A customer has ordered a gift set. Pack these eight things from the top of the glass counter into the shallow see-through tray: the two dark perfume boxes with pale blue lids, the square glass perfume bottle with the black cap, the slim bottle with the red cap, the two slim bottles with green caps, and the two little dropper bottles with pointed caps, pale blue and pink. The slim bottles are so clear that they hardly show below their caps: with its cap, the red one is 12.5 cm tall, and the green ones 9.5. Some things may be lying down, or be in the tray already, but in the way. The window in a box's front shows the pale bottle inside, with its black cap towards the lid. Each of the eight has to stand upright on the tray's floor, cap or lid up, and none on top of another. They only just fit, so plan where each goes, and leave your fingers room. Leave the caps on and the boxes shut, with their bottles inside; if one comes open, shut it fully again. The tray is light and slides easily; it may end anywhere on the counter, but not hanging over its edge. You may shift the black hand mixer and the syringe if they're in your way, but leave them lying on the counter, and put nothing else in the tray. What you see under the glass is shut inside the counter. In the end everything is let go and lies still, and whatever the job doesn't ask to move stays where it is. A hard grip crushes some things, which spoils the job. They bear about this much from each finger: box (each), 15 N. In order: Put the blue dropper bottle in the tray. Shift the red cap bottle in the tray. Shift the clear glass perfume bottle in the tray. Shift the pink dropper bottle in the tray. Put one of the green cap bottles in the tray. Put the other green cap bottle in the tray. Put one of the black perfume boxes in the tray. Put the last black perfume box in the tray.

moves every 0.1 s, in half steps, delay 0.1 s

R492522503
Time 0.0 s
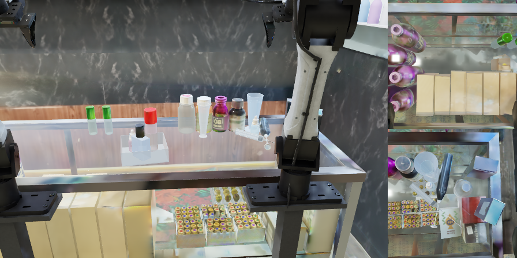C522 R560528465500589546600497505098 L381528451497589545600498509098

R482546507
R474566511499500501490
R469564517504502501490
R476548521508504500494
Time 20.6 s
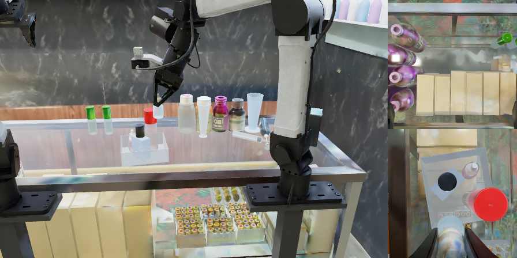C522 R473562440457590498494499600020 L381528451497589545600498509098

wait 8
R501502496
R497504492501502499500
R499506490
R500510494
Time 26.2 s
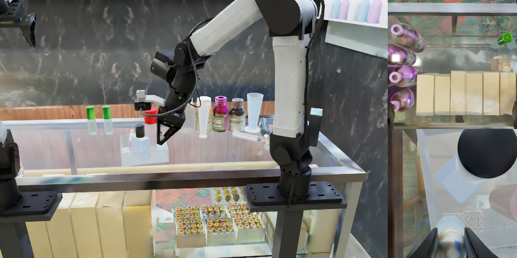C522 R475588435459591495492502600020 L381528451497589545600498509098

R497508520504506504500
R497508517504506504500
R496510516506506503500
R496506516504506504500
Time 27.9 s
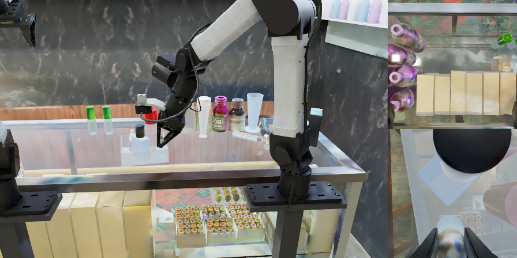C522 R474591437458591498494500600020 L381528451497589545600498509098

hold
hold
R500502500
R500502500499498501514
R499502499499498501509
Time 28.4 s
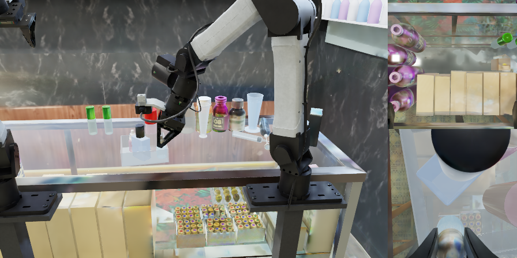C522 R474591437458591498495500600022 L381528451497589545600498509098

hold
hold
hold
hold
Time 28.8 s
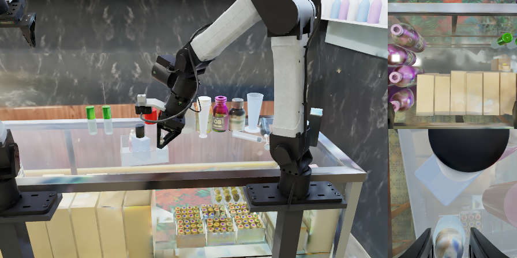C522 R474591437458591498495500600030 L381528451497589545600498509098

hold
R500480497 L528506500497508500500
R500458497 L557512497494516500500
R500442497 L581518496492522500500
R497426497 L586522490492522500500
R499418496 L582520486492518500500
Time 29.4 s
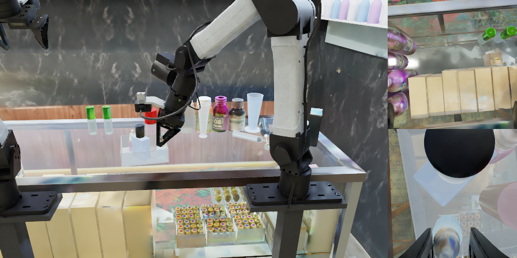C522 R474589438458591498495500600030 L392529452503590543600497498098

R504432493 L551512486494510503500
R511428492 L551510486494508503500
R516424490 L557514486494510503500
R517412492500500503500 L572520485493516504500
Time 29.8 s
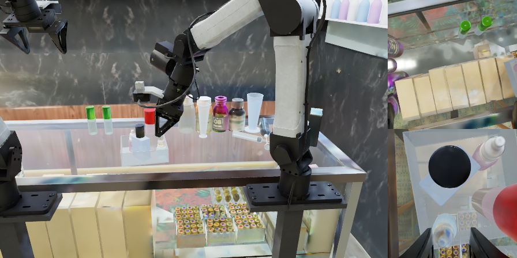C522 R474582439458591498495500600030 L403532452508592540599497487098

R513422490 L552518488494512503500
R538430493500500503500 L548518492494510503484
R562440497500504500500 L555522496493512504484
R579436503499506501500 L574528498493516504491
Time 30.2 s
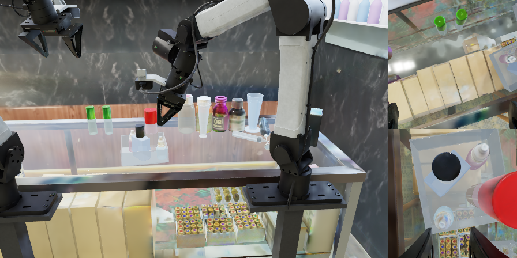C522 R476575440458591500497499600030 L414534450512593536597497476087

R559444495 L557526500493512504500
R565460489497500500500 L552528504494510506488
R575474488496500499500 L559526506496512504488
R592478493496504499500 L575532507496516504494
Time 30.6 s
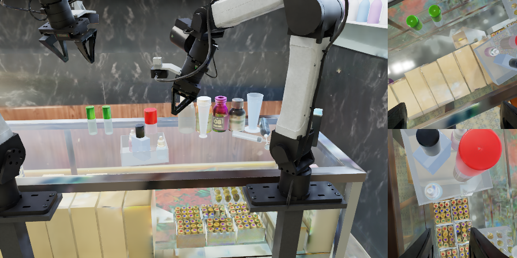C522 R486569444457590503503497600029 L425537448514594531594497465075

R572482485 L558526507497512503500
R569482479494498500509 L555528510499512504490
R574484481494498500509 L559528509500514503490
R592482485493502501505 L573536509499518504494
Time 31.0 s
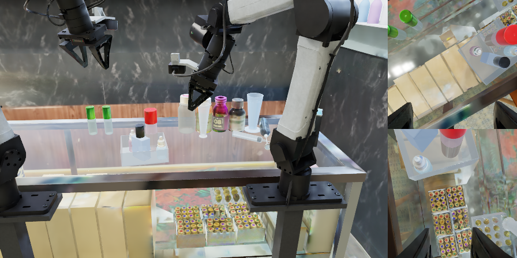C522 R497567447458591506508497600035 L436540447516595527590497456065

R569482479 L561530507499514504500
R565480475493496501511 L559534509499512504500
R568480475493496501511 L564534510500512503500
R586478482493502501506 L576538509500518503500
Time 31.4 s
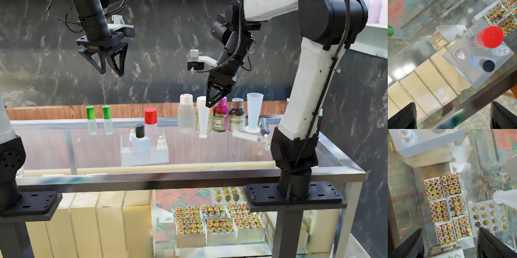C522 R509565450459591508513497599045 L446545447517596523584497447062

R562478478 L561532510500514503500
R557474475496496504512 L556534517501510501500
R559470478496496504512 L559538523503510500500
R576462486497500506506 L571546526503514500500
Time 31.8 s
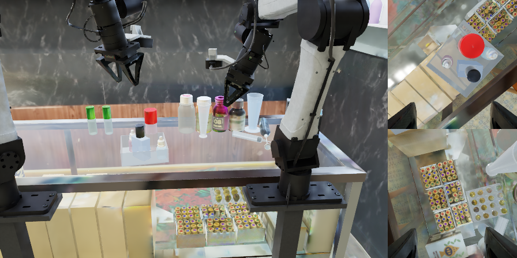C522 R522565451460591509518499598056 L456551447517597519580498440062

R554462483 L558538521503512500500
R550466485500494506512 L547546527504508499500
R554476483497496506512 L538554530506504497500
R572478490497500506506 L538574533
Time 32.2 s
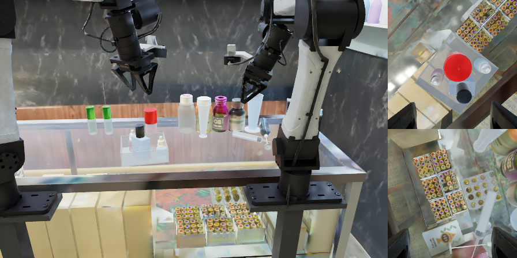C522 R534562453460591512523497597067 L464557449518597518577498436062

R547482487496496504500 L530566524
R544480487494494506511 L521542518
R550476487496496507511 L515516513
R568472495496502507506 L510508507
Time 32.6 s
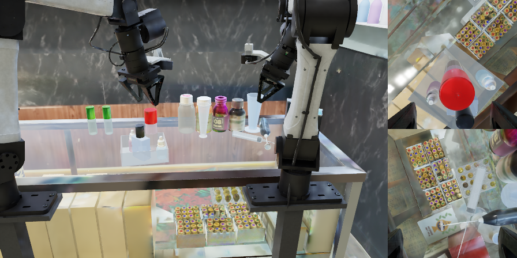C522 R545562455461591514527497596078 L467565452518597518577498436062

R545474489496500507500 L507508504
R538474487496496507500 L504510501
R544474487494498508500 L501510501
R564474493494502508500 L500510503
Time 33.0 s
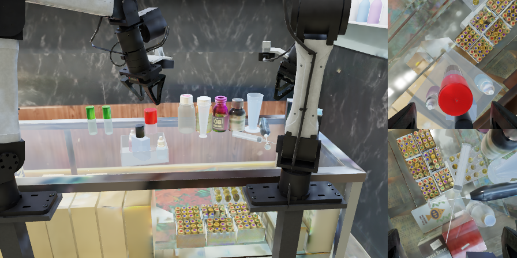C522 R557561458463591516531496595081 L468565453520596520577498436062

R541478490494500508500 L499508501
R537480489494498508500 L499506501
R538480490494498508500
R559478497494502508500
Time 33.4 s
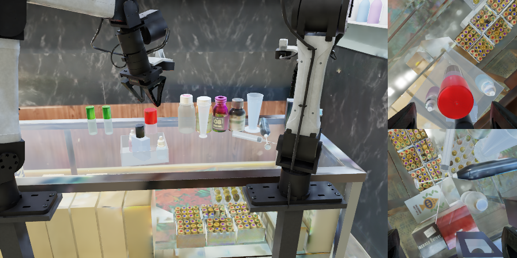C522 R569560460463591518535495594081 L468566453519596519576498435062

R538482493494500508500
R534492494494500508500
R534500497493500510500
R547506504494502508500
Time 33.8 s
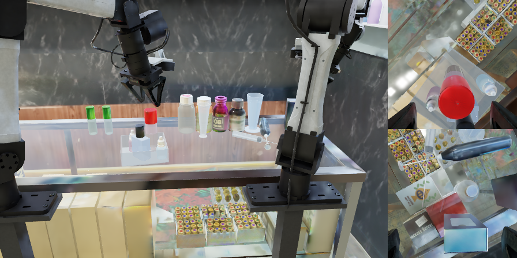C522 R580560463464591520538495592081 L468566453519596519576498435062

R537504503494502508500
R513512499496498507500
R500516500497496506500
R496520501497496506500
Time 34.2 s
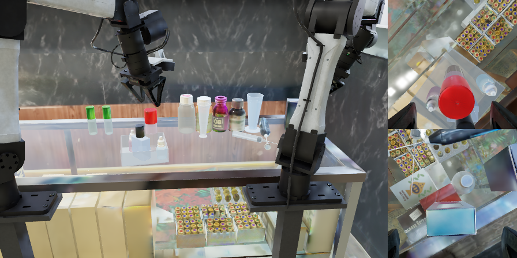C522 R587564465463591520541497591081 L468566453519596519576498435062

R494526503497498506500
R493528499496498507500
R492524497496498507500
R492520497496498507500
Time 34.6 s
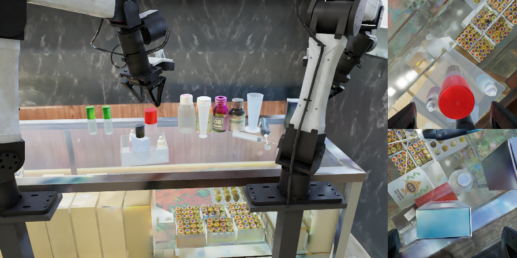C522 R589567467463591520541496591081 L468566453519596519576498435062

R490518496496498507500
R489518494496498507500
R489518494496498507500
R487512493496498507500
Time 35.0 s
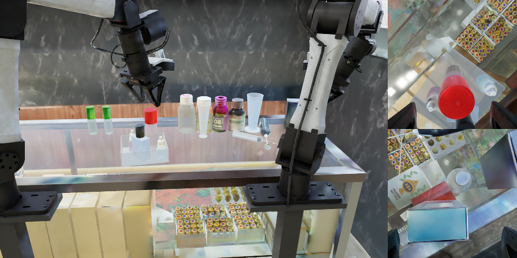C522 R590570468464591521541496591081 L468566453519596519576498435062

R486508491496498507500
R484504490496498507500
R483502489494498508500
R482502487494498508500
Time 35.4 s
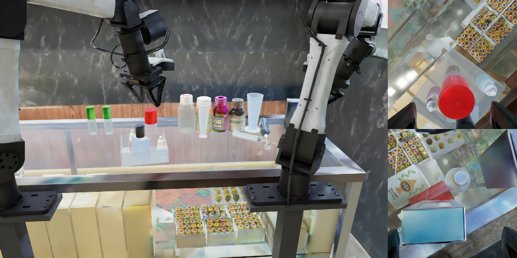C522 R590571468464591521541495591081 L468566453519596519576498435062

R482500487494498508500
R482500487494498508500
R483498489494498508500
R484498490496498507500
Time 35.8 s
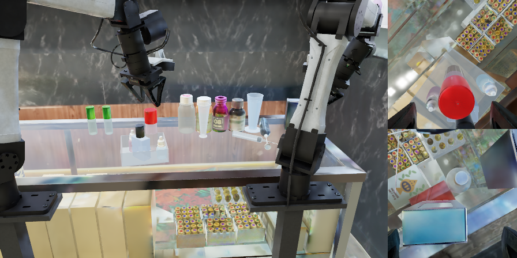C522 R590571468463591520540496591081 L468566453519596519576498435062

R486498491494500506500
R492498494
R494498497
hold
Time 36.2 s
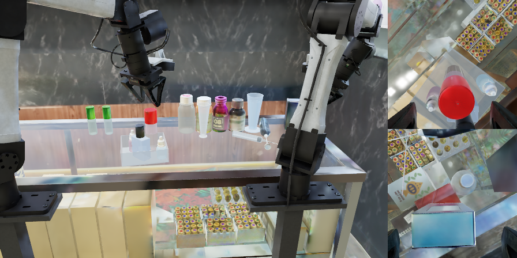C522 R588571467461590518540499592081 L468566453519596519576498435062

hold
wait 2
L504504496
L507506493499502501500
L506514494
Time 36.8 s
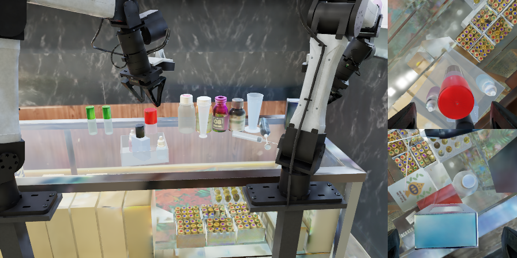C522 R588571466461590518540499592081 L468566453519596519576498435062

L503520497
L500526500
L503528503
L504520507
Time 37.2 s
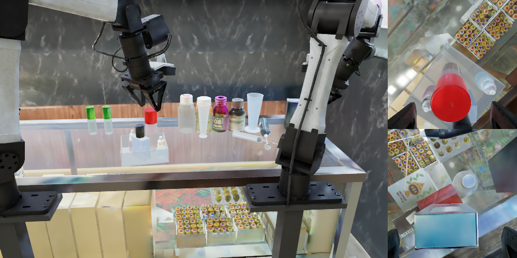C522 R588571466461590518540499592081 L468569451517597518575499434062

L506516509
L507514507
L506514506
L503516506
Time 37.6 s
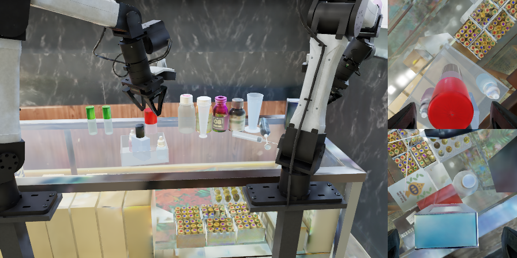C522 R588571466461590518540500591081 L468572451517597517575499434062

L503516506
L504514504
L504508504
L503506506
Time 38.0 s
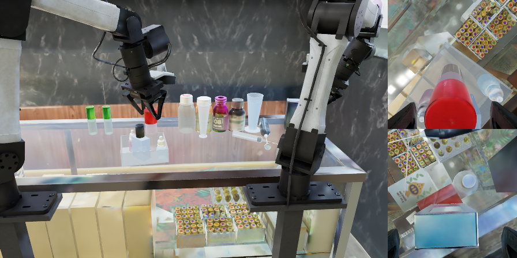C522 R588571466461590518540500591081 L468575451517597517575499434062

L503504506
L501502504
L503498506
L501498504
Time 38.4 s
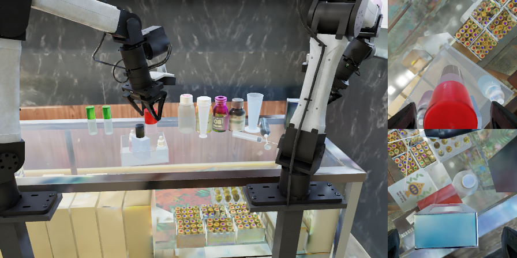C522 R588571466461590518540499591081 L468576451517597518575499434062

L501500504
L501500504
hold
hold
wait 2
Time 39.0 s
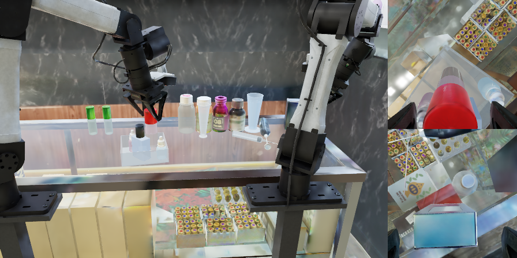C522 R588571467461590518540499591081 L469576452518597518575499434062

hold
L500498500500498500495
L500498500500498500495
L500498500500498500489
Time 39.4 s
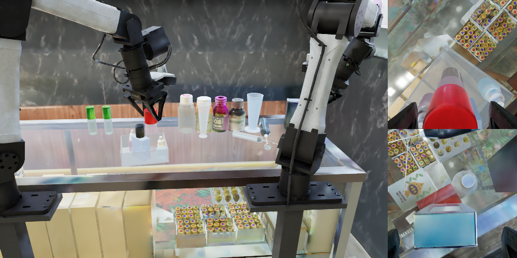C522 R588571467461590518540499591081 L469576452518597518575499434058

L500498500500500500489
L500498500500500500489
L500498500500500500489
L500498500500500500489
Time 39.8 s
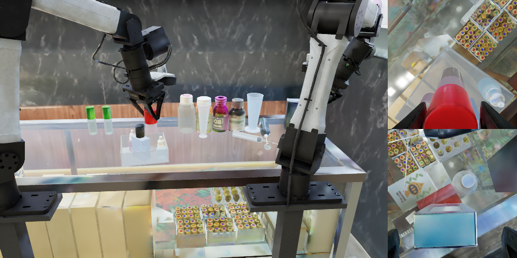C522 R588571467461590518540499591081 L469576452518597518575499434042

L500498500500500500489
L500498500500500500489
L500498500500500500489
L500498500500500500495
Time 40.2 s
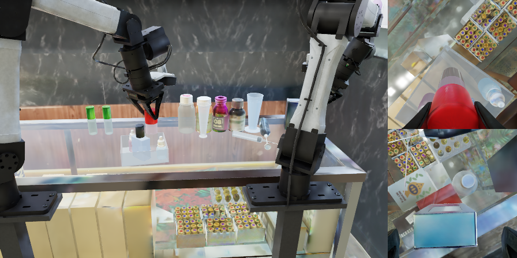C522 R588571467461590518540499591081 L469576452518597519575499434034

L500498500500500500495
L500476500500500500495
L501452501500502500505
L506440509500512500500
